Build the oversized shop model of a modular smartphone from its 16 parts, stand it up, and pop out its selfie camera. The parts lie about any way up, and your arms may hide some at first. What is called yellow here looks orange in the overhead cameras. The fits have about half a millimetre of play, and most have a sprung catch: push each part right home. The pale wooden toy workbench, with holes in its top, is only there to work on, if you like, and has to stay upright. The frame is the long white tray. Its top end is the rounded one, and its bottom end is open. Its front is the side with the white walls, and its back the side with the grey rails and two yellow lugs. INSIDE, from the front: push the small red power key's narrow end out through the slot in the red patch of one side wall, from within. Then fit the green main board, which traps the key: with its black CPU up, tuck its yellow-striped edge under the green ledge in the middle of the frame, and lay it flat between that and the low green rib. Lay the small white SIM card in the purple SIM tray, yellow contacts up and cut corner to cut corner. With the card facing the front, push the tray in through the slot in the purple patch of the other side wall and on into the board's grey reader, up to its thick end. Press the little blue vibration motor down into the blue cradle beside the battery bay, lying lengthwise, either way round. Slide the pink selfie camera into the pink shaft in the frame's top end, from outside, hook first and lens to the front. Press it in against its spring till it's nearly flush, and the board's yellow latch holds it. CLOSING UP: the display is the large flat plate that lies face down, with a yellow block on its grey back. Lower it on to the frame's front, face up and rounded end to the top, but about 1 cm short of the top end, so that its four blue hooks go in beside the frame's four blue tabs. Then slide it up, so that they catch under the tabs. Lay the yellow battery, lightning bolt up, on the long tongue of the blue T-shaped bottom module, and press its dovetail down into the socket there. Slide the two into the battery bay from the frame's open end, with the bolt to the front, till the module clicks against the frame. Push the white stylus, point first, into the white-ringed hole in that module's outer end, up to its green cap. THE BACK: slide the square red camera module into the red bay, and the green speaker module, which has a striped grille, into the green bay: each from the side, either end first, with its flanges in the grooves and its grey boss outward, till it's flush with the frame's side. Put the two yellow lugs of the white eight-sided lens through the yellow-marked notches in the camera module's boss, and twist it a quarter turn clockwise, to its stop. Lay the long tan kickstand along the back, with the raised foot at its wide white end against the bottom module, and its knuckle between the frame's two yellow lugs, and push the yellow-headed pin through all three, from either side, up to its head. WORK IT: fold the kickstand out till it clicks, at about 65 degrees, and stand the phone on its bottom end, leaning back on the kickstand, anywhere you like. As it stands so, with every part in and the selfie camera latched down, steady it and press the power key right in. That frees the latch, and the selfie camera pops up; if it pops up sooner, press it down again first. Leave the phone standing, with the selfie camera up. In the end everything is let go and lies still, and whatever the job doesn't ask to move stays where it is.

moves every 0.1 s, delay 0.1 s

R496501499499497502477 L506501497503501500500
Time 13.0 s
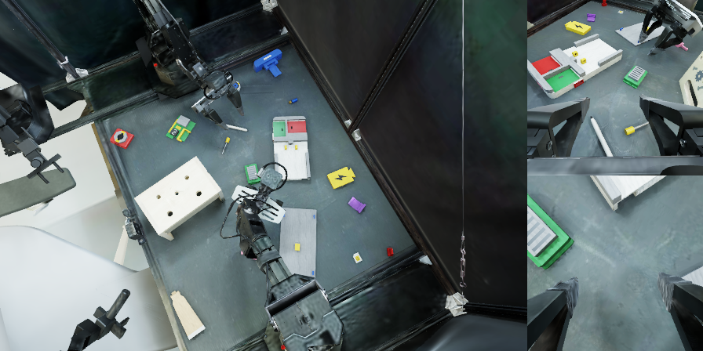C573 R502752313525584548587503450060 L480736368561546436567513573059

R493503497498495504477 L512502494507501500500
R486501498498490509487 L524502488513503500500
R481498499499487512500 L534500483518504501500
R479495503502486514500 L538501483519505502500
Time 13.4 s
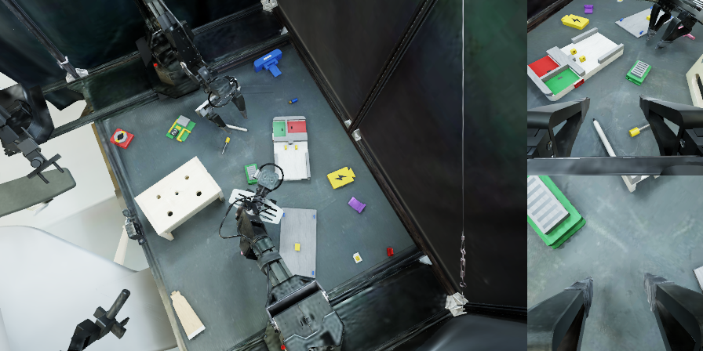C573 R497754311514587547591507460038 L484738366558555440570504571059

R479495505504486515500 L537500483518505503500
R482494509508487514500 L537499485518507503500
R485494513510489513500 L538498485519508503500
R490491517513490510500 L538497488519510503500
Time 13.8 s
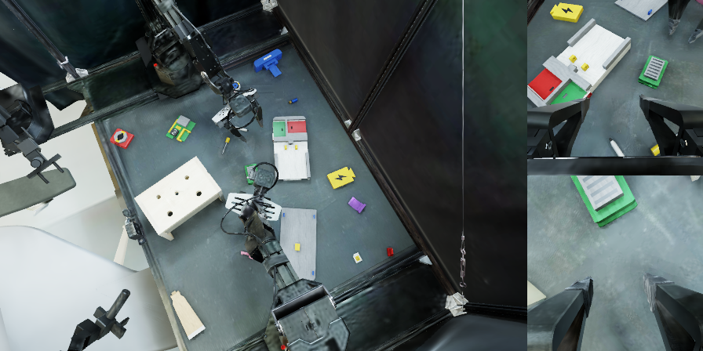C573 R490754312491585551595522480038 L495740360549571450576492564059

R495488520515493509500 L537496490518511503500
R503486522517495505500 L536495492516511505500
R507487522517496503500 L535495493515511506500
R510490518514500501500 L523493494508507504500
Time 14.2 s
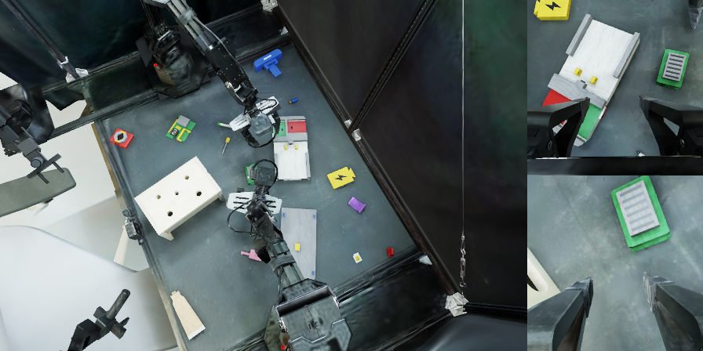C573 R487751318476574563594533497038 L506742356537585463586484548059

R518488520515505500500 L522492496508508505500
R526485524518507498500 L526491496509511506500
R536485523519509495500 L528491498510514508500
R541485522518510492500 L528491500510514508500
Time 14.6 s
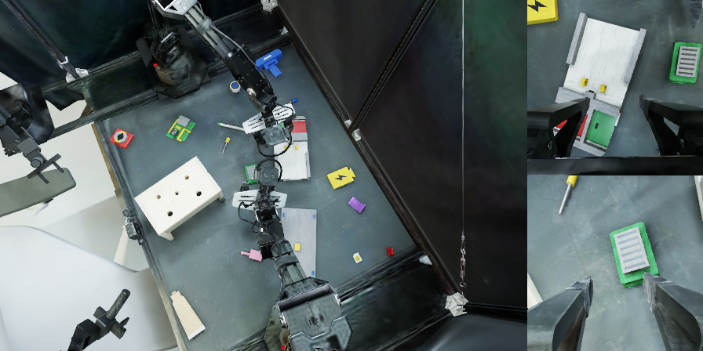C573 R492747325479561576596529503038 L513744355524592471593486533059

R531490515512508494500 L519490501506509505500
R533495511510509492500 L517488500504509505500
R536499509509510490500 L516488501504510505500
R534499508508509491500 L516487502502508504500
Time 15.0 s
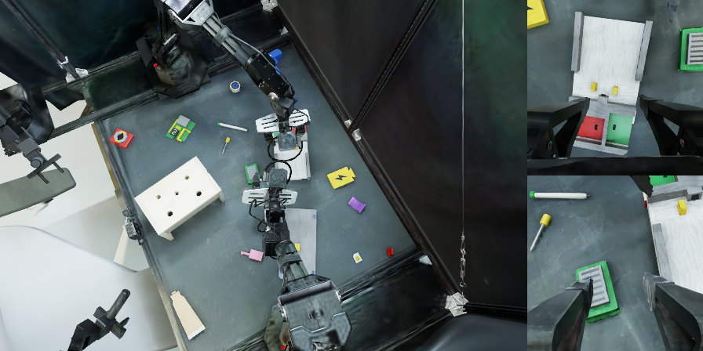C573 R502744330491550586598519500038 L518744355511597478598493518059

R532499505506509492500 L513490502501506503500
R528500503504508493500 L512492500500505502500
R525500501504507494500 L510492499500504501500
R523500501503506494500 L509491500500504501500
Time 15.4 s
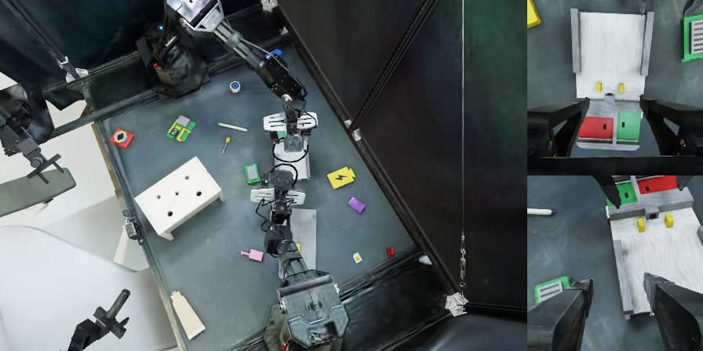C573 R510745332502544590599509493038 L521746356503598481600499509059

R520499502503505495500 L509490500499503500500
R517500501502505496500 L508490499
R516499501502505497500 L508492499498501499500
R515499500502504497500 L507493498
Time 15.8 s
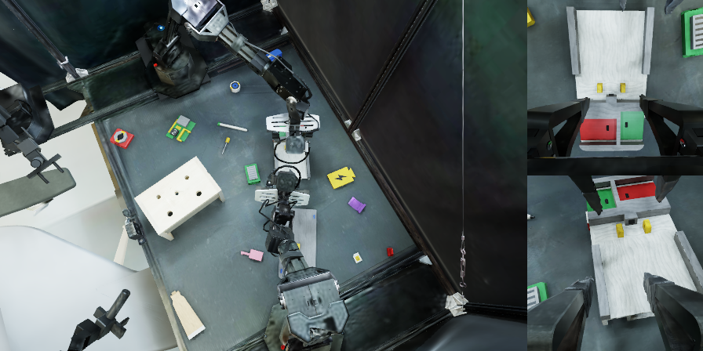C573 R515745332508541591599503489038 L522747356499598483600502505059

R516500500501504497500 L506494498
R516499500501504496500 L507493498
R513499500501504498500 L507491498498500498500
R509500500501503499500 L506489498498500497500
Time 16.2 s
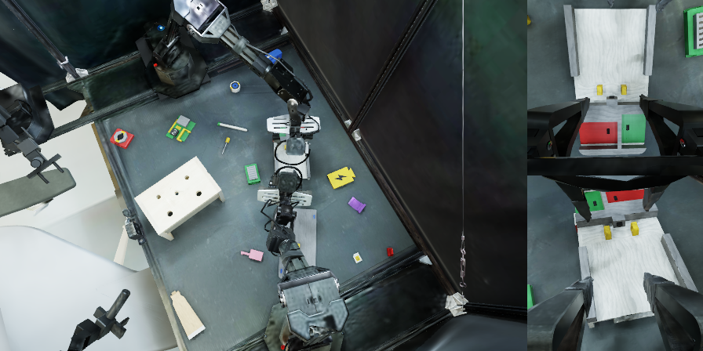C573 R518745332512540591599500487038 L522749356498599483600503505059

R507500500 L506487498498500497500
R507499500 L506488499498500497500
R506499500 L505487499498500498500
R506498501 L505488499
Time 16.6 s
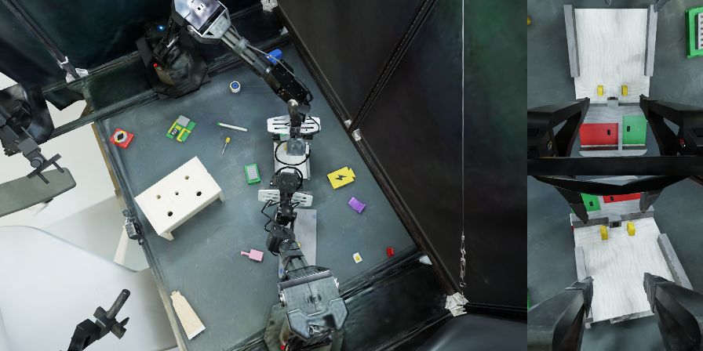C573 R519745332513540591599499486038 L522749356498599483600502505059

R506498501 L505487499
R506498501 L506487499498500497500
R506498501 L506487498498500497500
R506498501 L506487498498500497500
R506499501 L506487499498500497500
R506498501 L506487498498500497500
R505498501 L505487498498500497500
R506498501 L506487499498500497500
R506499500 L506487499498500498500
R506498501 L505487499
R506498501 L505488499498500498500
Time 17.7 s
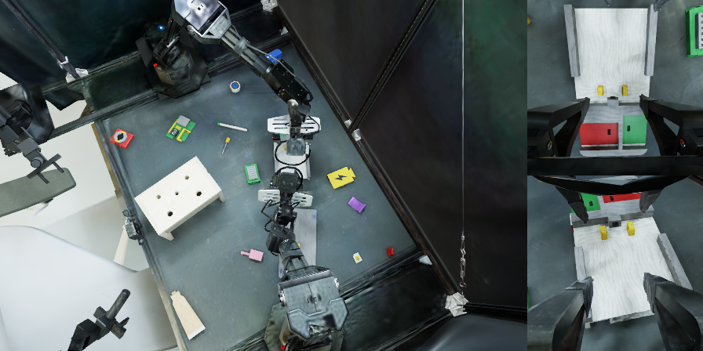C573 R519745332513540591599499486038 L522749356498599483600502505059

R506499501 L505487498498500497500
R506498501 L506487498498500497500
R506498501 L506491497497500497500
R506498501 L507494496497500496500
R506499501 L507496494497500496500
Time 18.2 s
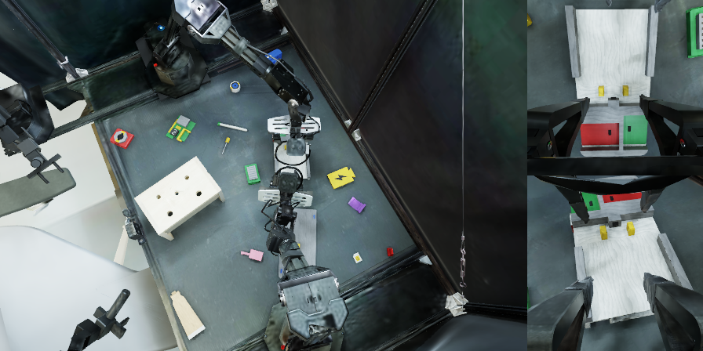C573 R519745332513540591599499486038 L523749355499598483600501505059

R506498501 L504498496498500497500
R504499501 L503499496
R504499501 L502499496
R504500500 L502498497
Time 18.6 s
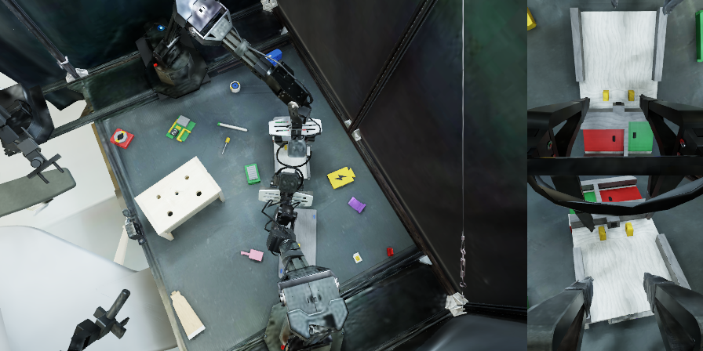C573 R519745332513540591599499486038 L524752355501598481600500505059

R504499500 L501496497
R503499500 L500495496
R504499501 L500494497
R504499501 L500492497
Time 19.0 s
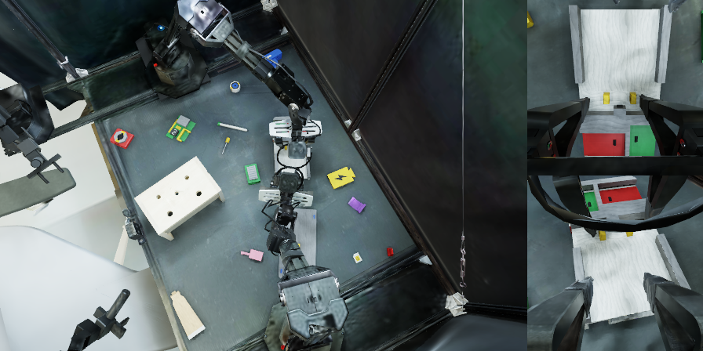C573 R519745332513540591599499486038 L524753354501598482600500505059

R504499500 L500492497
R503499500 L500491496
R503499500 L500491497
R504498501 L500491497
R504499501 L501491497
R504499501 L501491497
R504499501 L500491497
R504499501 L501490497
R504499501 L500490496
R504499501 L501491497
R504499501 L501489496
R504499501 L501489497
R504499501 L500490496
R503499500 L500491497
R503499500 L501490497
R503499501 L500491497
R503499500 L499492497
R503499500 L498493496498501499500
R503500500 L496494496
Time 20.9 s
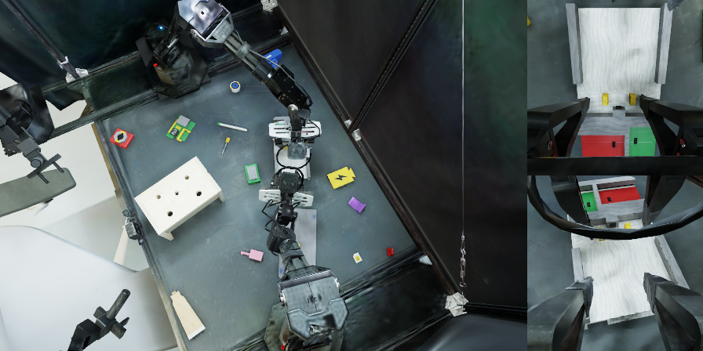C573 R519745332514540591599499485038 L524754354501598482600500505059

R503499500 L498492495
R503499500 L499492496
R503500500 L500490496
R502500500 L500490496
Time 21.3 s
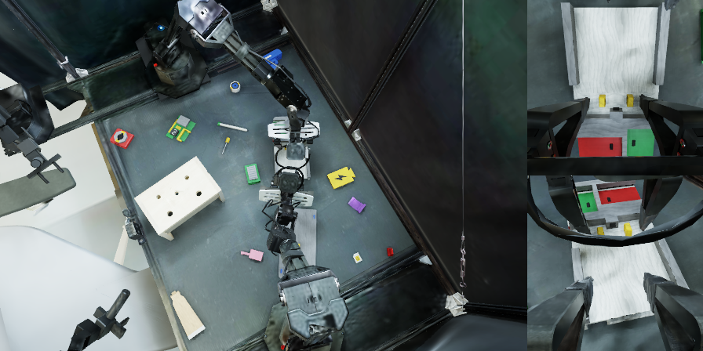C573 R519745332514540591599499485038 L523755354501598481600500505059

R503499500 L501490497
R503500500 L501490497
R503499500 L500490496
R503499500 L501490497
R503499500 L500490496
R503499500 L500491496
R502500500 L501490497
R502500500 L500490497
R503499500 L501490497
R503500500 L500490497
R502499500 L501490497
R502499500 L501490497
R502500500 L501490497
R502499500 L500490497
R502500500 L501489496
R503500500 L501489496
R503496493 L500490496499501499460
R502492486 L500490497499501499460
R501485475 L501490496499501499460
R498480468 L501490496499501498460
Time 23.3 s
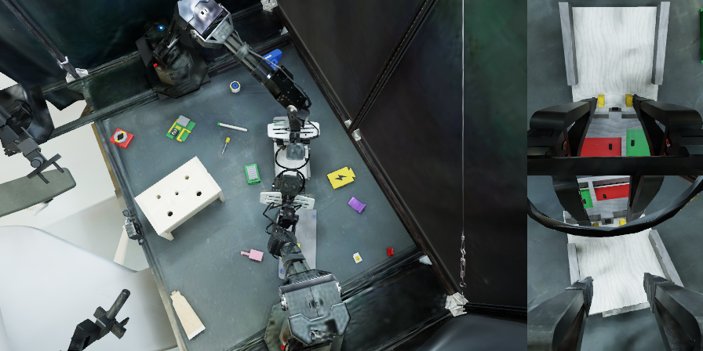C573 R521744329515540590599498484038 L523755354500598482600501505042

R496484474 L501490496499501498460
R493483478503499505500 L502489496498501498460
R492481480505500508500 L501490495
R487478489507500514500 L501485497
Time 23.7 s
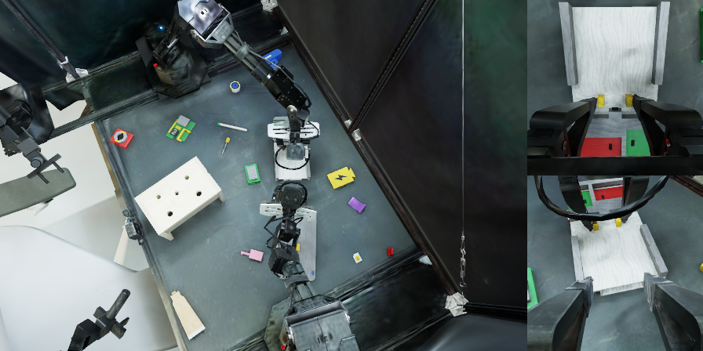C573 R520738320514538591599501484038 L523755354500598482600501505042

R483477499509499518500 L501480497
R482477504510498520500 L501469496
R481478504509497520500 L502458495
R482477504509496519500 L506452492496499493490
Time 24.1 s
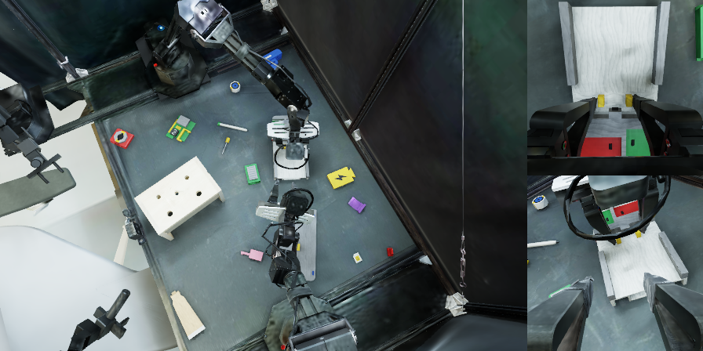C573 R514731319506531595596526485038 L522754355498599483600503504042

R482477503508496518500 L508450487494497489490
R482476502508496518500 L508453480491495483490
R482476501507496519500 L507457478488494480490
R481477501506494520500 L505459478486494479490
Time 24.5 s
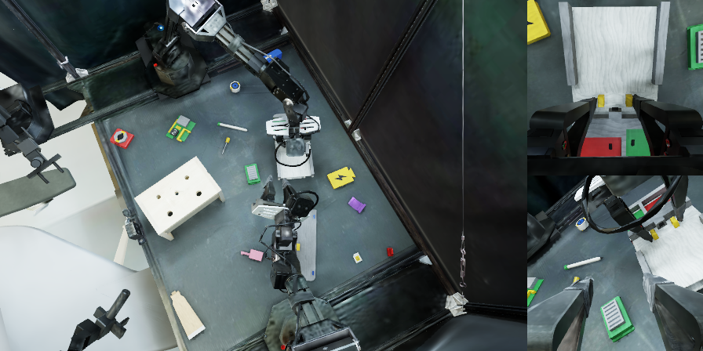C573 R508723320496523597586550492038 L524744352509597479599493510042

R479476500506493521500 L503460480486494480490
R481476499506494519500 L501458480485494480490
R482476499505494518500 L499456480483494480490
R481477497504493519500 L497452479481495480490
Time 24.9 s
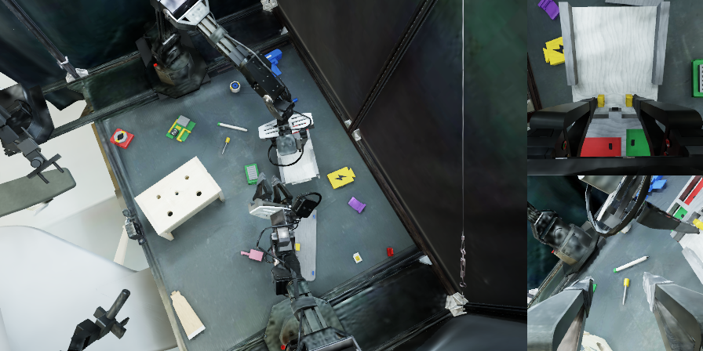C573 R501716319485515598570571500038 L524736345531589467594475521042

R480477496504492520500 L494451480481496481490
R480475496503491520500 L491450482480497482490
R480477494502491519500 L487449482479498483490
R481477493501490519500 L484449484478499484490
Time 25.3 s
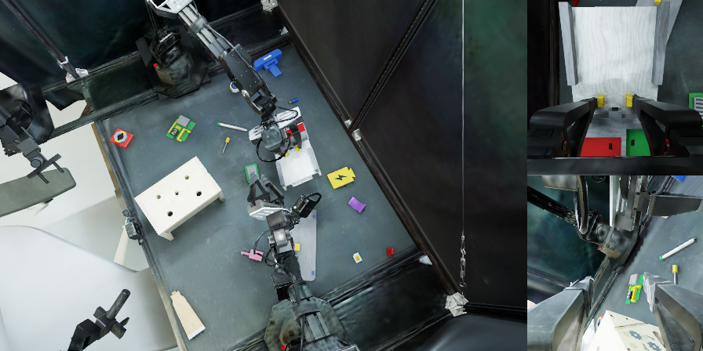C573 R494708317473507596548587507038 L521725339549573453587463533042

R480477493501490519500 L482448485478500485490
R482479493500490518500 L479448487477501486490
R483480493500491516500 L476448489477502486490
R490485496501494510500 L483460493485503489490
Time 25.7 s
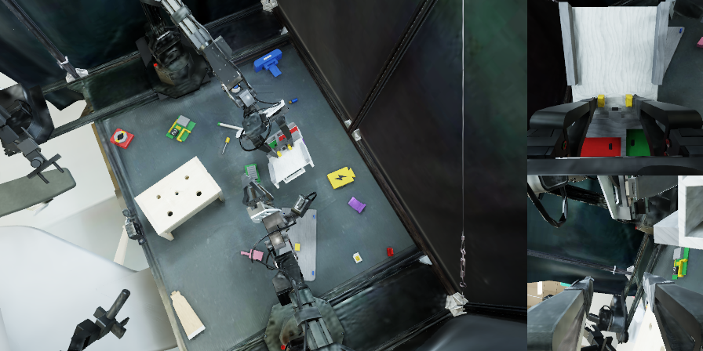C573 R487702314461501592524597509038 L515712335559552438581461544042

R493487498501496506500 L481461494485502490490
R494490499500497505500 L477460495482502491490
R496491500501498504500 L481463496483501493490
R498493501 L479463497482502494490
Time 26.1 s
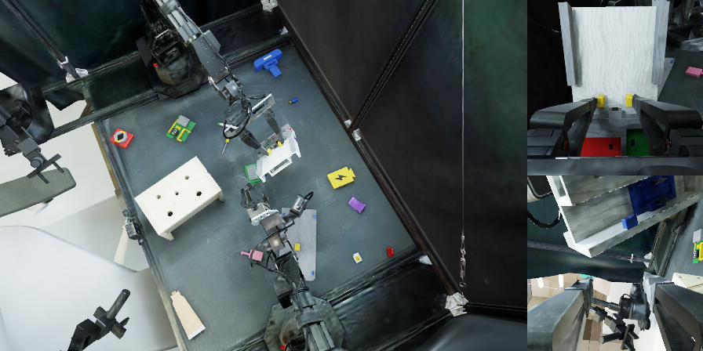C573 R484699312456499590515599509038 L508703333561534428579460548042

R498494502 L475461499481503493490
R499495502 L480467499486503494490
R499495502 L476471498485505495490
R499495502 L471474499482506495490
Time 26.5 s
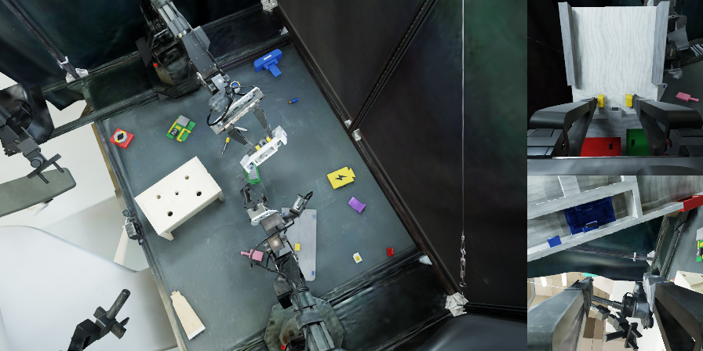C573 R484698312456498590514599509038 L500695333560519422578466552042

R499496502 L465484495480509496490
R499496502 L465494493482510497490
R500496503 L474498494487508498490
R500496503 L480501496490506500490
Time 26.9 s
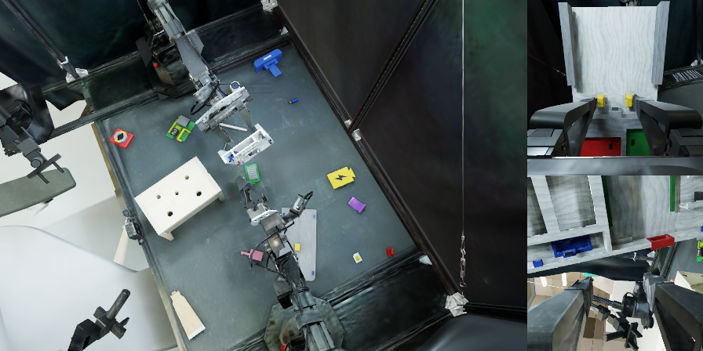C573 R484698312455498590514599509038 L490693332553501415582474551042

R499496503 L481501498491506501490
R499496503 L482501498492506500490
R499495502 L485500499493505500490
R499495502 L487499499494504500490
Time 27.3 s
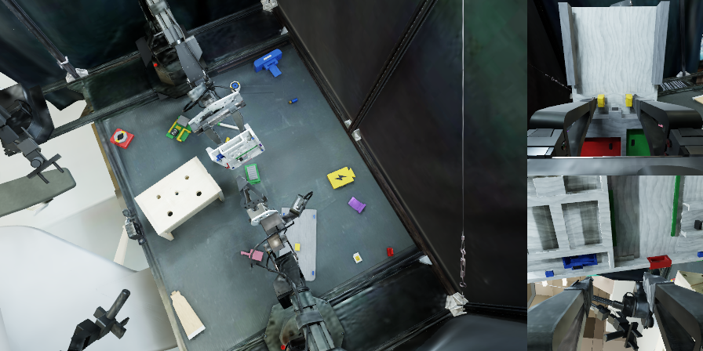C573 R484698312455498589514599509038 L484696331547494412586480548042

R499496503 L490498499495503500490
R499496503 L490498498495503500490
R500496503 L491499498495503500490
R500496503 L491498498495503500490
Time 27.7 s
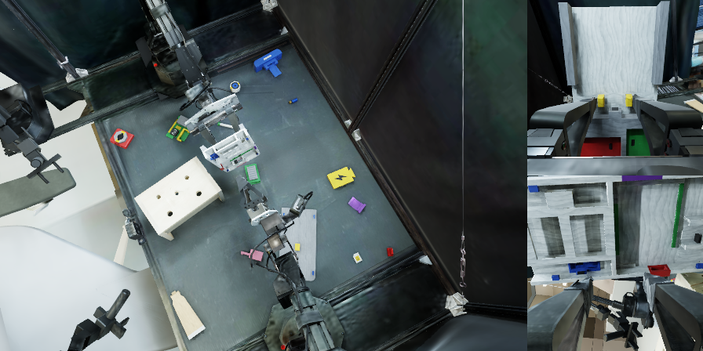C573 R484698312455498589514599509038 L481697331544491411588483545042

R499496503 L492497499495503499490
R499496503 L494496499497502499490
R499495502 L496495499
R499495502 L497495499
